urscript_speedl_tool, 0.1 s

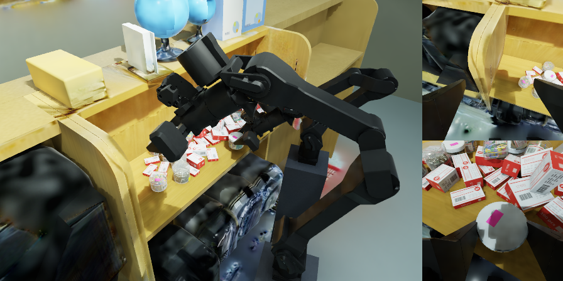R 98 647 883, -74 65 17, 22 0 98, 51. L -95 352 491, -72 64 26, 35 1 94, 86. Camera 697, 0 60 80, 100 0 0

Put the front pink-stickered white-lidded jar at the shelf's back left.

speedl(in_tool([0.130, -0.126, -0.008, -0.01, -0.05, -0.01]), a=5) # right
rq_move(118) # right
speedl(in_tool([0.000, 0.000, 0.000, 0.00, 0.00, 0.00]), a=5) # left
rq_move(0) # left
